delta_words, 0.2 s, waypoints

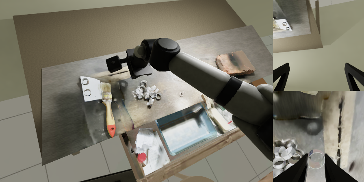R 105 521 328, -3 100 3, -31 -4 95, 25. L -201 243 -12, -14 82 56, -98 -3 -21, 89. Camera 579, 20 88 44, 98 -22 0

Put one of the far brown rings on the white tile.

R left 94 up 1 near 22 tipnear 1 tipright 2 close 11 L right 2 down 2 tipaway 0
